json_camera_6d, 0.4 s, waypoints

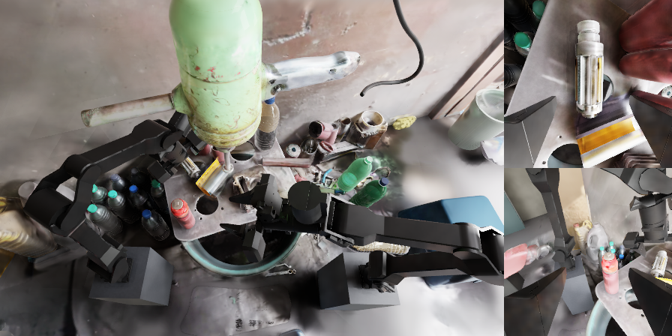R -48 98 601, -95 -2 33, 23 -74 63, 63. L -215 -22 876, 2 21 98, 73 -67 13, 76. Camera 835, 2 -50 -87
{"right": {"position": [-0.048, 0.098, 0.601], "rotation": [-0.229, -0.668, -0.708, 0.233, -0.744, 0.626], "gripper": 0.063}, "left": {"position": [-0.215, -0.022, 0.876], "rotation": [-0.684, -0.711, 0.164, 0.729, -0.672, 0.130], "gripper": 0.076}}

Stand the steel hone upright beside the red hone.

{"right": {"position": [-0.048, 0.098, 0.601], "rotation": [-0.229, -0.667, -0.709, 0.233, -0.744, 0.626], "gripper": 0.064}, "left": {"position": [-0.215, -0.004, 0.931], "rotation": [-0.688, -0.706, 0.167, 0.726, -0.675, 0.135], "gripper": 0.056}}
